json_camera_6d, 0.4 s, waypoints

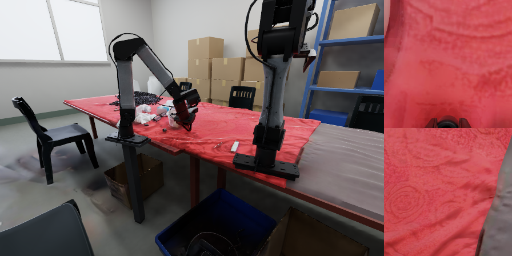R 399 -241 686, 23 68 70, 91 10 -39, 98. L -18 2 914, 24 68 69, 87 17 -47, 13. Camera 331, -1 -94 -34
{"right": {"position": [0.399, -0.241, 0.686], "rotation": [0.338, -0.730, 0.594, 0.914, 0.103, -0.394], "gripper": 0.098}, "left": {"position": [-0.018, 0.002, 0.914], "rotation": [0.434, -0.711, 0.553, 0.868, 0.165, -0.469], "gripper": 0.013}}

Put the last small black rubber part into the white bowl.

{"right": {"position": [0.399, -0.241, 0.685], "rotation": [0.338, -0.730, 0.594, 0.914, 0.103, -0.393], "gripper": 0.098}, "left": {"position": [-0.021, -0.016, 0.905], "rotation": [0.440, -0.703, 0.558, 0.866, 0.169, -0.470], "gripper": 0.000}}
